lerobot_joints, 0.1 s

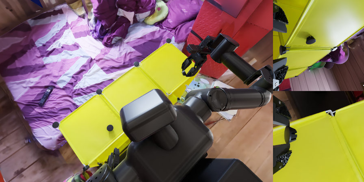R joints 61 -52 -59 -113 -12 14 87, 197 -482 53, 4 48 -88, 90 -39 -17, 40. L joints -27 94 -137 -141 80 -58 -16, 129 175 61, 70 -61 -37, -1 -53 85, 55. Camera 27 103 963, 29 -26 -92, -67 -75 0
{"right_j1.pos": 61.5, "right_j2.pos": -51.9, "right_j3.pos": -58.6, "right_j4.pos": -113.1, "right_j5.pos": -11.9, "right_j6.pos": 13.7, "right_j7.pos": 87.3, "right_grip.pos": 48, "left_j1.pos": -27.4, "left_j2.pos": 94.5, "left_j3.pos": -137.1, "left_j4.pos": -140.8, "left_j5.pos": 79.6, "left_j6.pos": -58.4, "left_j7.pos": -16.0, "left_grip.pos": 67}

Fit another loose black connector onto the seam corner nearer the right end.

{"right_j1.pos": 63.7, "right_j2.pos": -42.5, "right_j3.pos": -62.7, "right_j4.pos": -118.7, "right_j5.pos": -22.0, "right_j6.pos": 19.4, "right_j7.pos": 85.4, "right_grip.pos": 30, "left_j1.pos": -27.4, "left_j2.pos": 94.5, "left_j3.pos": -137.1, "left_j4.pos": -140.8, "left_j5.pos": 79.6, "left_j6.pos": -58.4, "left_j7.pos": -16.0, "left_grip.pos": 68}
